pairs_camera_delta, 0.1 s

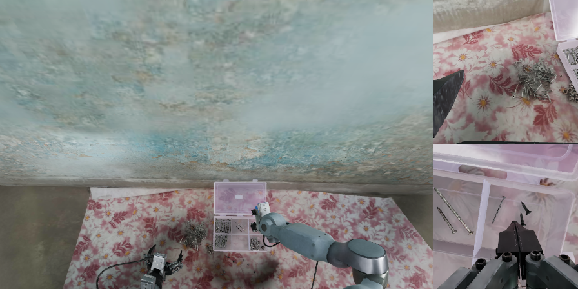R 183 373 1438, -8 26 96, 98 -17 13, 2. L -183 395 1202, 18 -43 89, 98 19 -10, 101. Camera 1469, 1 -49 -87

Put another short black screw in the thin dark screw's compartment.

R: position x=+17 y=-14 z=+24 rotation rx=+0.2 ry=+1.0 rz=+0.5 grip=-2
